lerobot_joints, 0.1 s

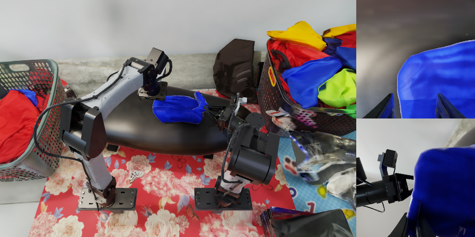R joints -23 84 13 78 -77 88, 285 -158 376, 59 81 3, 14 -7 -99, 9. L joints -28 100 89 -58 -5 -18, 361 38 354, 35 -8 -93, -16 -99 3, 40. Camera -190 -48 1046, 54 0 -84, 0 -100 0
{"right_j1.pos": -23.2, "right_j2.pos": 83.8, "right_j3.pos": 13.2, "right_j4.pos": 77.7, "right_j5.pos": -77.1, "right_j6.pos": 88.3, "right_grip.pos": 9, "left_j1.pos": -27.9, "left_j2.pos": 100.0, "left_j3.pos": 88.5, "left_j4.pos": -58.3, "left_j5.pos": -5.0, "left_j6.pos": -18.2, "left_grip.pos": 40}

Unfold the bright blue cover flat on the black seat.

{"right_j1.pos": -23.2, "right_j2.pos": 83.8, "right_j3.pos": 13.2, "right_j4.pos": 77.7, "right_j5.pos": -77.1, "right_j6.pos": 88.3, "right_grip.pos": 0, "left_j1.pos": -28.2, "left_j2.pos": 101.9, "left_j3.pos": 88.8, "left_j4.pos": -58.7, "left_j5.pos": -7.2, "left_j6.pos": -20.6, "left_grip.pos": 41}
